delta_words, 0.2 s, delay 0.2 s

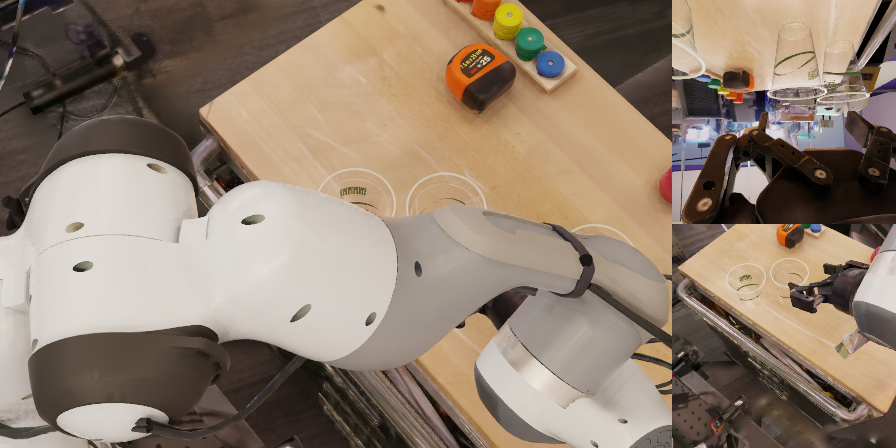R 150 1078 493, -32 50 81, -93 -1 -37, 87. Camera 1231, 0 90 43, 100 0 0

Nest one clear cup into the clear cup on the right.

R left 4 down 39 away 15 tipaway 0
